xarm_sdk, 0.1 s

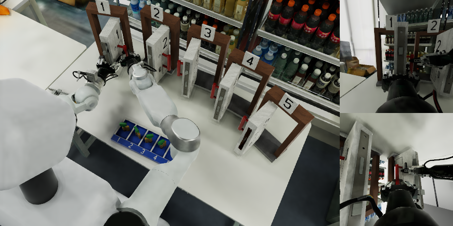R 695 309 166, 60 74 -29, -78 63 0, 17. L 675 363 122, 96 21 -15, 22 -98 0, 57. Camera -13 -343 1179, 44 25 -86, 50 -87 0
right.set_servo_cartesian([694.7, 308.6, 166.1, -179.8, 73.0, -128.9])
right.set_gripper_position(157)
left.set_servo_cartesian([675.1, 363.0, 121.5, 179.5, -81.3, 13.1])
left.set_gripper_position(536)

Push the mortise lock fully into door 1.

right.set_servo_cartesian([694.6, 308.8, 166.1, -180.0, 72.9, -129.1])
right.set_gripper_position(95)
left.set_servo_cartesian([683.1, 364.3, 119.6, 180.6, -81.5, 11.8])
left.set_gripper_position(537)
